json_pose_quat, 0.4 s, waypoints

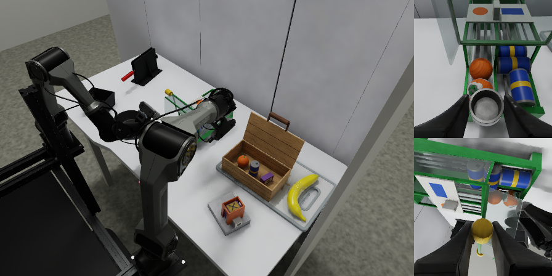R 359 -76 191, 23 60 -76, -96 3 -27, 21. L 284 38 96, 85 -5 -53, -4 -100 2, 39. Camera -122 -603 836, 48 49 -73, 72 -70 0
{"right": {"position": [0.359, -0.076, 0.191], "rotation": [0.320, -0.685, 0.642, 0.129], "gripper": 0.021}, "left": {"position": [0.284, 0.038, 0.096], "rotation": [0.018, 0.874, -0.015, 0.486], "gripper": 0.039}}

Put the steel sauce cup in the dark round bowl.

{"right": {"gripper": 0.018}, "left": {"position": [0.282, 0.044, 0.101], "rotation": [0.009, 0.870, -0.015, 0.493], "gripper": 0.035}}
